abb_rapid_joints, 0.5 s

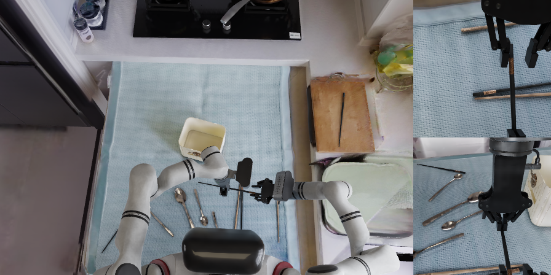R joints 14 89 -104 -86 -92 -69 109, 303 -128 121, 12 68 -72, 98 -18 0, 25. L joints -78 -108 137 56 101 71 -142, 320 -28 91, -3 -16 -99, -99 17 0, 4. Camera 37 22 1385, 35 2 -94, 3 -100 -1
T_ROB_R: MoveAbsJ [14.3,89.0,-104.4,-86.3,-92.0,-68.8,108.9], vmax, fine, tool0;
T_ROB_R: g_MoveTo 25.5;
T_ROB_L: MoveAbsJ [-78.3,-107.9,137.4,56.2,101.1,70.9,-141.8], vmax, fine, tool0;
T_ROB_L: g_MoveTo 4.5;

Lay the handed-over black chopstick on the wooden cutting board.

T_ROB_R: MoveAbsJ [16.1,95.3,-108.2,-81.8,-96.8,-64.4,108.0], vmax, fine, tool0;
T_ROB_R: g_MoveTo 26.3;
T_ROB_L: g_MoveTo 0.0;
